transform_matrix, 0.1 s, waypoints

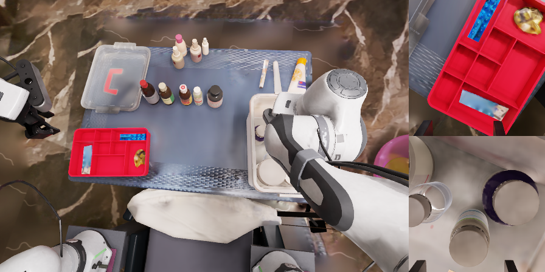R 468 -321 161, 0 0 -100, 89 46 0, 65. L 404 374 310, -1 0 -100, -84 -55 0, 52. Camera 264 -94 862, 24 6 -97, 9 -100 -4
right matrix: -0.462 0.887 -0.003 0.468 0.887 0.462 -0.003 -0.321 -0.002 -0.004 -1.000 0.161; gripper: 0.065
left matrix: 0.549 -0.836 -0.007 0.404 -0.836 -0.549 0.002 0.374 -0.006 0.004 -1.000 0.310; gripper: 0.052

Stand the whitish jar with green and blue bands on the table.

right matrix: -0.469 0.883 -0.008 0.468 0.883 0.469 -0.002 -0.319 0.003 -0.008 -1.000 0.144
left matrix: 0.545 -0.839 -0.003 0.404 -0.839 -0.545 0.001 0.374 -0.002 0.001 -1.000 0.310
